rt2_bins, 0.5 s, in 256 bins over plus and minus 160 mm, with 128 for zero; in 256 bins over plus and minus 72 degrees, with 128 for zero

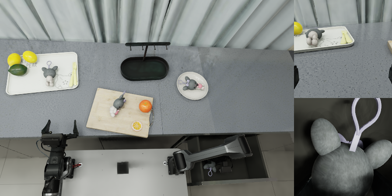R 31 -566 -254, -12 16 -98, -4 98 17, 59. L 182 289 71, 99 4 -11, 3 -100 -7, 106. Camera -122 -1 984, 43 -12 -89, -4 -99 12

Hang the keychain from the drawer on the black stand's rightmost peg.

0 128 129 127 128 129 128 184 128 128 128 128 128 128 0
